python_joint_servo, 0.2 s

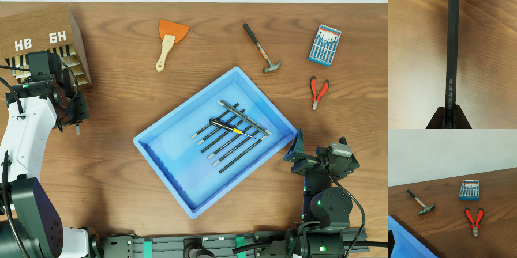R joints -2 0 0 -6 10 7, 236 -293 177, 97 -20 -12, -21 -97 -10, 99. L joints 6 92 65 -48 0 -6, 334 295 108, 23 5 -97, 24 -97 0, 7. Camera 30 30 885, 32 -4 -95, -3 -100 3
right.servo_j([-0.030, 0.001, 0.008, -0.102, 0.170, 0.116])
right.gripper.move(0.099)
left.servo_j([0.104, 1.609, 1.126, -0.830, -0.001, -0.105])
left.gripper.move(0.007)

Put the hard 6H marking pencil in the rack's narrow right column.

left.servo_j([0.104, 1.662, 1.175, -0.823, -0.019, -0.102])
left.gripper.move(0.000)
